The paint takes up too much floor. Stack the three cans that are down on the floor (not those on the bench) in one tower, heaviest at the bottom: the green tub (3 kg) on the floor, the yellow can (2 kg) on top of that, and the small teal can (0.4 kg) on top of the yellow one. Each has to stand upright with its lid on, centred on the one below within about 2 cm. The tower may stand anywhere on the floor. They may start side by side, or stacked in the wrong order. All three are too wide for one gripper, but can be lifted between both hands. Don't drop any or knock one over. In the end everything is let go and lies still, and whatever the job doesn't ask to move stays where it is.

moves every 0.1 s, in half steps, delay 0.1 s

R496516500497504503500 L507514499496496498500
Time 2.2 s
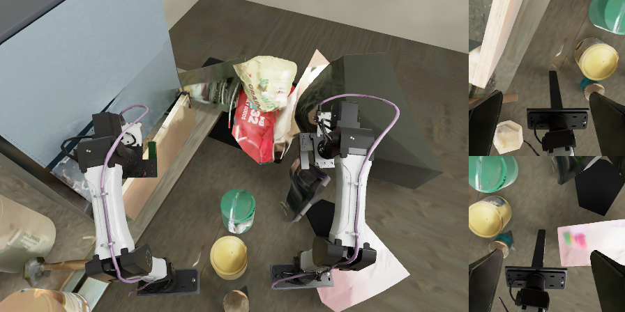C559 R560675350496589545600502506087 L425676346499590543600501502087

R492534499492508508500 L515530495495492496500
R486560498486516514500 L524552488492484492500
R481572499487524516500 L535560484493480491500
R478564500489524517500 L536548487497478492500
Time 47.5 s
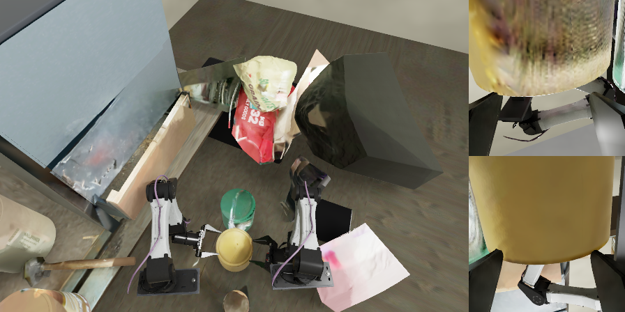C559 R515807312414549515478491403088 L478804320591540492515486598087

L498508499506502502500
L497508501506502502500
L497508501506502502500
R504502495495502496500 L494510504508504512500
R508504490493504491500 L489514506513504521500
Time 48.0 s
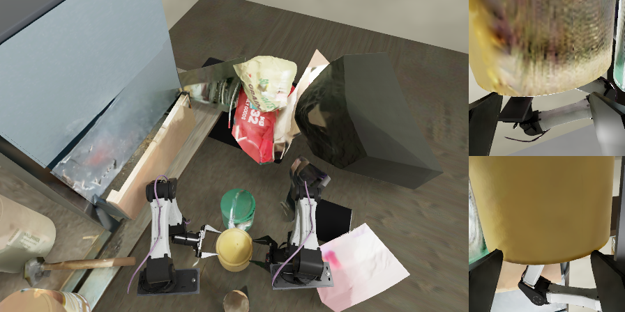C559 R515807312414549515478491403088 L478804320591540492515486598087

R515502485485506485500 L482510508519506532500
R520500482479508483500 L477504514521504539500
R521502487476504486500 L477492519520498534500
R518504488475500487500 L479490519516492528500
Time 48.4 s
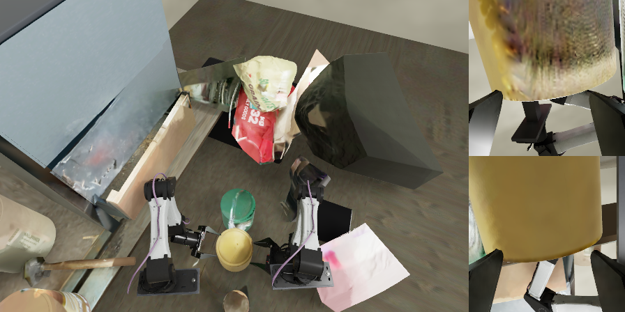C559 R516807309418556513475485404088 L474806319581558493523478595087

R514508488473494493500 L482498516513488521500
R511508489473490497500 L486502514511486515500
R509512495474488500500 L490506518510486508500
R509516504478488502500 L493508521511484505500
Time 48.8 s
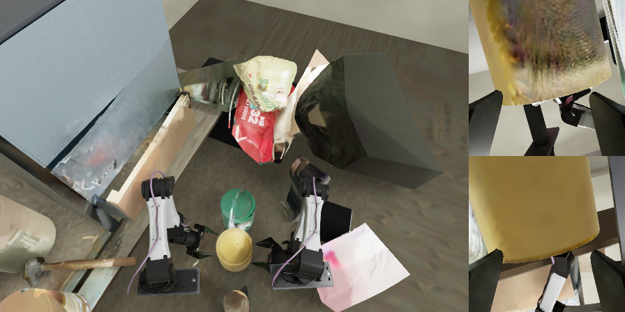C559 R518807308420560505477476406088 L471808320571570501526473593087

R508516506479486504500 L497514523513484501500
R506514507478486506500 L499520513510484498500
R503516508478486510500 L503528497507484494500
R499514508478484512500 L506532490508484492500
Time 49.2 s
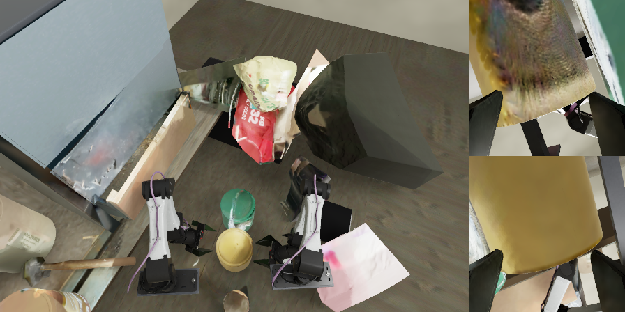C559 R519811311419559495483469406088 L468812325566574513523464590087

R496520505479486513500 L509530489506484492500
R490520494479490513500 L509524489506486490500
R485518479477492514500 L509518493505488489500
R483512469477496514500 L510510496503492488500
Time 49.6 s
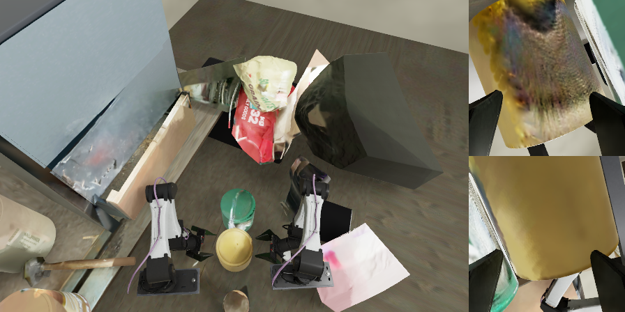C559 R521815317418556489490467406088 L468818322563575519519461590087

R485510474480498511500 L510506496501492487500
R488508482487500510500 L510502491496494488500
R490512487490500509500 L511504483493494486500
R489514489492500510500 L512504477490496487500
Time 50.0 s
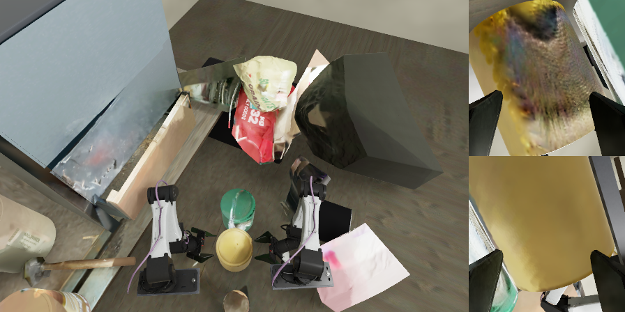C559 R520818315417554484493462408088 L468821322563574523517458589087

R489512489492500508500 L512504477488496486500
R490506487491500507500 L512500481490496487500
R491502485491502507500 L511496485491496485500
R493502486491502507500 L512494488491496485500
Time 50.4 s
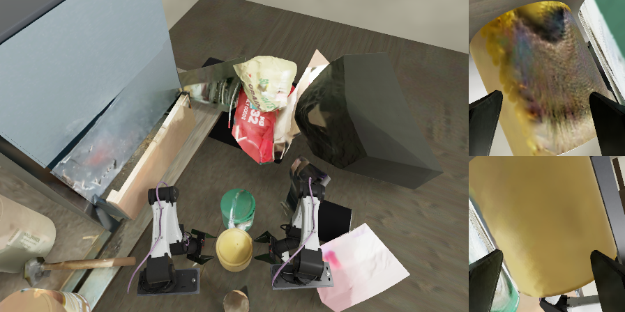C559 R519819316417554484494463407088 L468822321563575523517459590087

R491500485491502507500 L512494488491496485500
R491500485491502507500 L512494486491498485500
R493500486491502507500 L512494486491498485500
R492500488491502507500 L512492488493498486500
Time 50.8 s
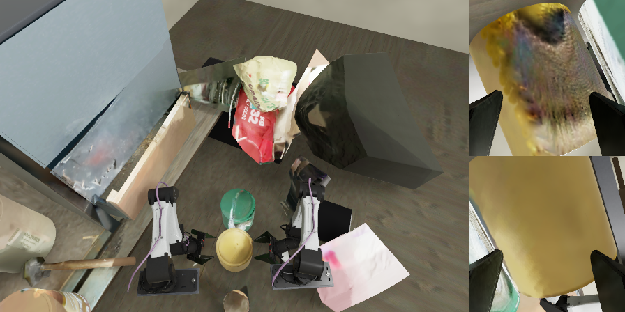C559 R519820315417553483494462408088 L468822321563575523516459590087

R495498491494502504500 L511490489495498487500
R497498497 L510490491496500490500
L507492494496500494500
L503496497
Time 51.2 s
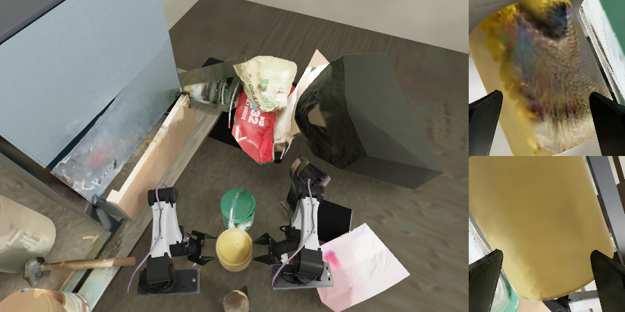C559 R518820314415550483494459409088 L469822320566572522513460591087

L502498496
hold
hold
hold
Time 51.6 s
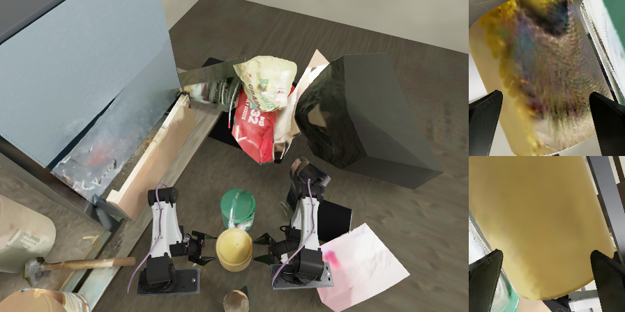C559 R518820314415550483494459409088 L470821319567571522512461591087

hold
hold
R495502502501500503500 L510498498499502491500
R490502504504502506500 L518494494498502480500
R482504506504504510500 L525492493495502470500
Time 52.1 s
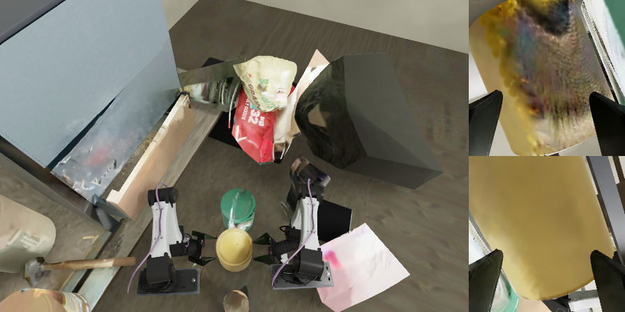C559 R518819314415550482495459409088 L470821319568570521512461591087

R480506511507506514500 L528490484491502464500
R482504512508506512500 L527484481491504464500
R486500512506504511500 L522480483492502468500
R487498505504502510500 L518480488494502474500
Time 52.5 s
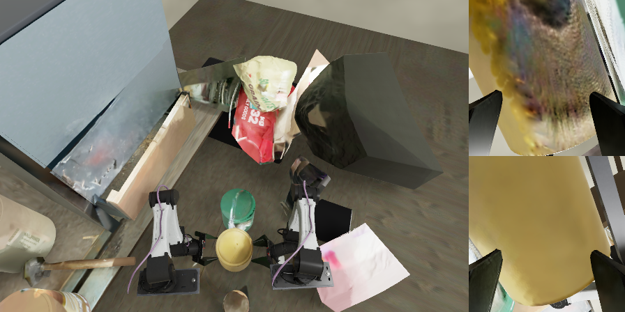C559 R515819312412545483496458409088 L474821319577560519508461592087

R485496500504500510500 L516480487495502476500
R484488496502502512500 L518476488497504475500
R485482494500502515500 L517472490500504474500
R486482492499500513500 L517472490499504476500
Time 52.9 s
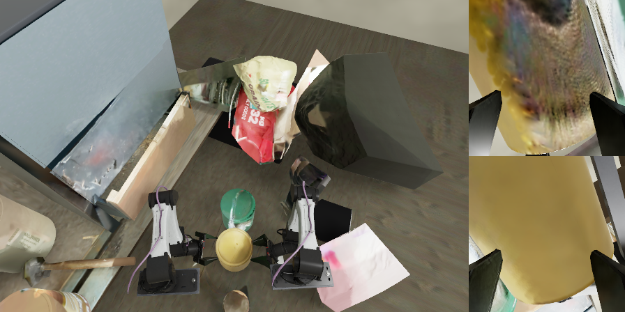C559 R515819313411542485495458409087 L474821319580557519505462593087

R486484492501500513500 L517472490501504477500
R487484490500500511500 L517472490500504478500
R487484490500500511500 L516472492500504478500
R487484490500500511500 L517472490500504478500
R487484490500500511500 L517472490500504478500
R487484490500500511500 L517472490500504478500
R487484490502498512500 L517472490500504478500
R487484490502498512500 L517472490500504478500
R487484490502498512500 L517472490500504478500
R487484490502498512500 L517472490500504478500
R487484490502498512500 L517472490500504478500
R487484490502498512500 L517472490500504478500
R489482495501500509500 L516472494501504481500
R491480501497500507500 L514470497504506486500
R493480501497500507500 L514470497504506486500
R493480501497500507500 L514470497504506486500
R491480501497500507500 L514470497504506486500
R493480501497500507500 L514470497504506486500
R491480501497500507500 L514470497504506486500
R491480501497500507500 L514470497504506486500
R493480501497500507500 L514470497504506486500
R493480501499500508500 L514470497504506486500
R491480501499500508500 L514470497504506486500
R493480501497500507500 L514470497504506486500
R493480501497500507500 L514470497504506486500
R493480501497500507500 L514470497504506486500
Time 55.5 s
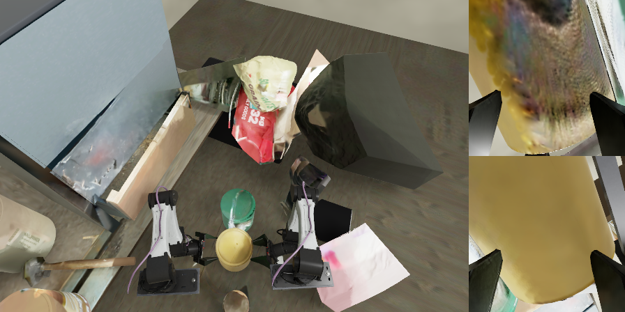C559 R514819313410542485495457410087 L474821319580557519505463593087

R493480501499500508500 L514470497504506486500
R493480501499500508500 L514470497504506486500
R500492500499500502500 L505482498502502496500
R506500500502498496500 L499494497500498504500
R511506500503498493500 L494500498499496513500
R511506500503496493500 L494502498499496513500
R518510499503496488500 L489504500501494518500
R522514498504494484500 L487504501502492520500
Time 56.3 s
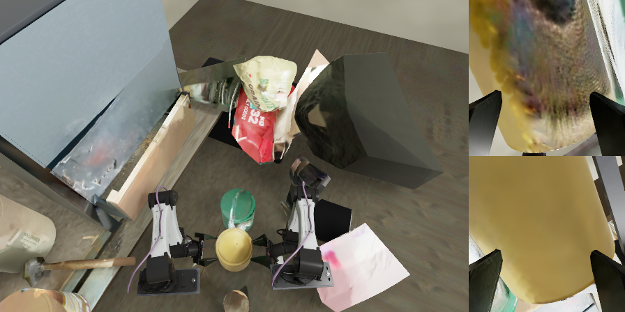C559 R514819313410542485495457410087 L474820318579559519503465594087

R522514498504494484500 L488504504504494521500
R519510501504496486500 L491502507504496517500
R515508506505496489500 L493502512505498513500
R510502508505496493500 L495500513507500509500
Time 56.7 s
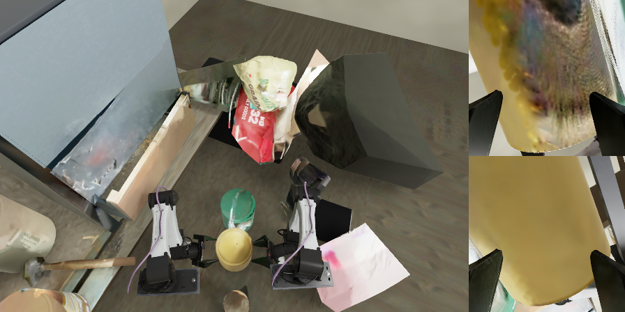C559 R516820312412544484495457410087 L473821317575563520502467594087

R506498511506498496500 L496496514508500506500
R501492513506496500500 L499494513509502504500
R501492513506498500500 L499494513507502503500
R503492514506498500500 L499494513507502503500
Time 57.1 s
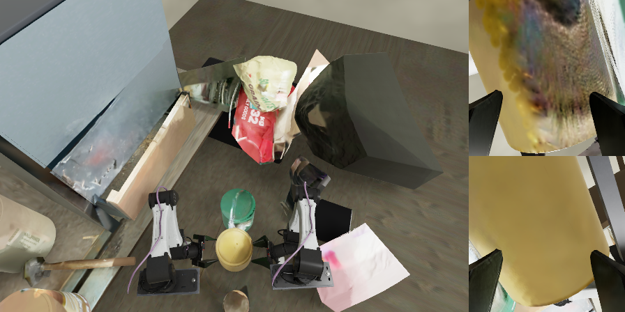C559 R516820312412544484495457410087 L473821317574564521503466594087

R503492514506498500500 L499494513506500502500
R503492514506498500500 L499494513506500502500
R503492514506498500500 L498494510506502502500
R503492514506498500500 L498494510506502502500
R501492513506498500500 L499496508506502502500
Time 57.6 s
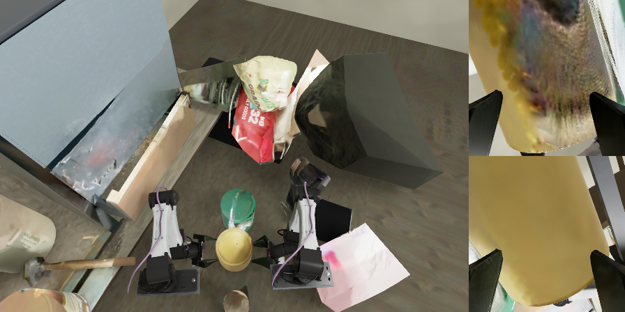C559 R515820312412544483496457410087 L473820317574564521503466594087

R501494513 L500498506
R502498510
R503502503
hold
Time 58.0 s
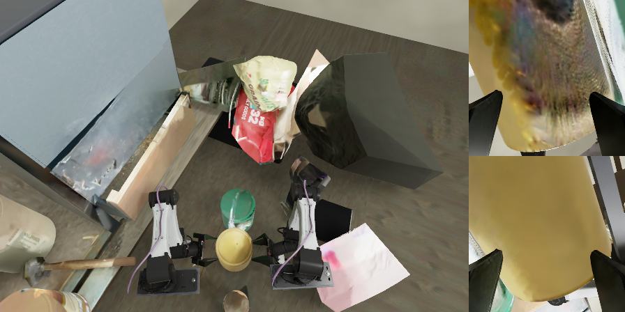C559 R515819313412544483497460408087 L473820318574564521503465594087

hold
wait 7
R497512497502502501500 L505506489495500496500
R493520495503502503500 L509512478491502490500
R489522495505504504500 L512512477490502487500
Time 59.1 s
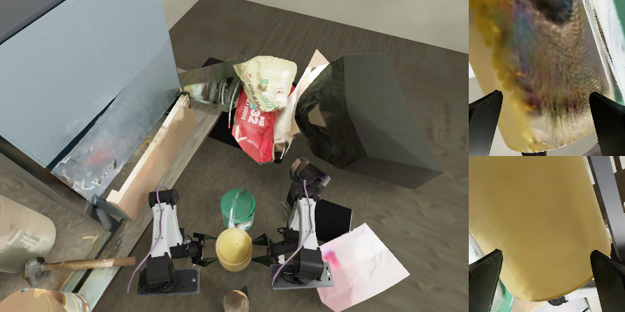C559 R515819313412544484497460408087 L473820318574564522504464593087

R487522495504504506500 L514514476492502484500
R487512495501502507500 L519502471491504481500
R489504491500500506500 L520492474491504479500
R487486499500500511500 L520474484495504476500
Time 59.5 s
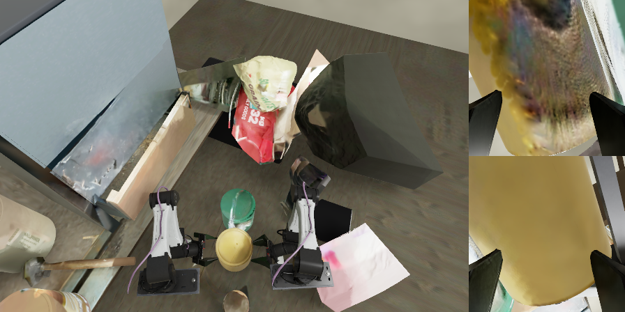C559 R515820313411543485496461408087 L473821319576562522504463593087

R486470507500502515500 L519460495498504473500
R486472507500502515500 L518464494497504475500
R487472505501502513500 L518466492498504478500
R487474505501500513500 L516466492498504478500
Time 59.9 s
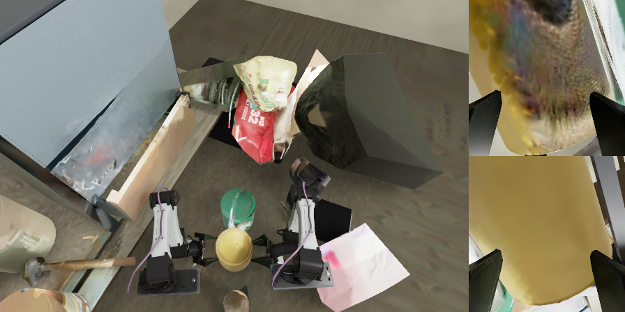C559 R515820313411543486496461408087 L474820319577560522503463593087

R488474504501500513500 L516466492498504478500
R487474505501500513500 L516466492498504478500
R488474504501500513500 L516466492498504478500
R490476504501502513500 L516466492498504478500
R490476504501502513500 L516466492498504478500
R490476504499500513500 L516466492498504478500
R490476504499500513500 L516466492498504478500
R490476504499502513500 L516468492498504478500
R490478504500502511500 L516468492498504478500
R490478502500500511500 L516468492498504478500
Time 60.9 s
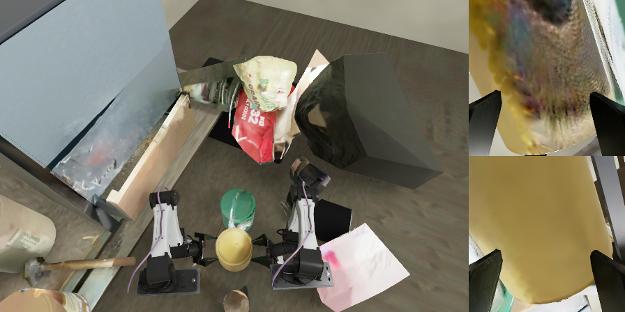C559 R514819313410542486496461408087 L474820319577560522503463593087

R490478502500502511500 L516468492498504478500
R490480502500500511500 L516468492498504478500
R491482501500500511500 L516468492498504478500
R491482501500500511500 L516468492498504478500
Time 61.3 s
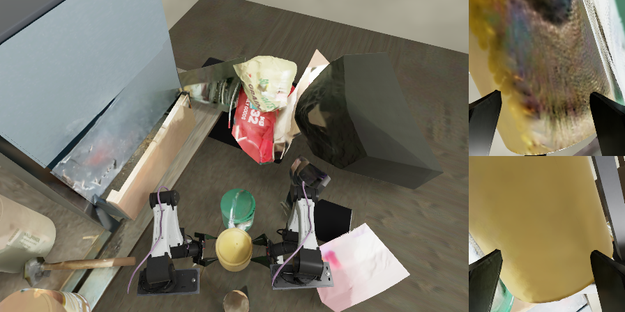C559 R514819313410542486496461408088 L474820319577560522503463593087

R491482501500500511500 L516468492498504478500
R491482501500500511500 L516468492498504478500
R491482501500500511500 L516468492498504478500
R491482501500500511500 L516468492498504478500
R491482501500500511500 L516468492498504478500
R491482501500500511500 L516468494498504478500
R491482501500500511500 L516468492498504478500
R486474492496502514500 L523456492499506471500
R484468482491502516500 L528444490499508465500
R480458474487502521500 L533428488500510454500
R476448464483502525500 L538412486501512446500
R474440463481504529500 L541404485501514442500
R473432461478506532500 L544394484501516435500
R473426465480508533500 L544388482499516435500
R473420467482508534500 L544380482500516433500
R473414467482508534500 L544376482500516433500
R473412465484508532500 L541374485502516434500
R474410463484506532500 L541374485502516434500
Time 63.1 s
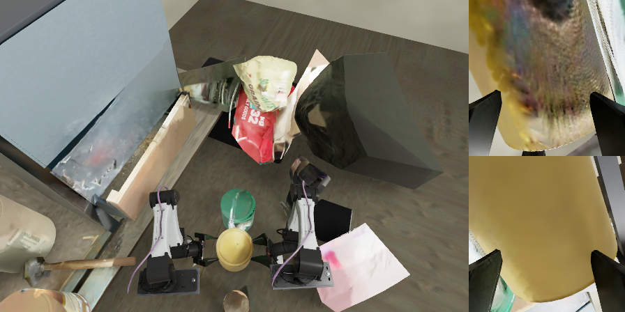C559 R514817314410541486496460409088 L474818318578559521503464593087

R475408461484506532500 L540370482502516434500
R477406458480506533500 L540370478500516428500
R477404456478506532500 L539368475497516425500
R481404453476504531500 L538370477495516418500
